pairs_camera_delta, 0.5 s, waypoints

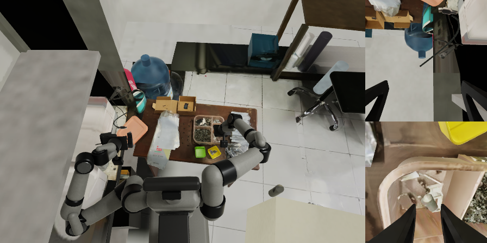R 224 86 1367, -16 39 91, -99 -3 -16, 30. L -289 59 995, -1 -40 92, -100 2 0, 89. Camera 1281, 0 -47 -88

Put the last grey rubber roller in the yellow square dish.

R: position x=-6 y=+6 z=+18 rotation rx=+0.5 ry=-0.2 rz=-0.1 grip=+1
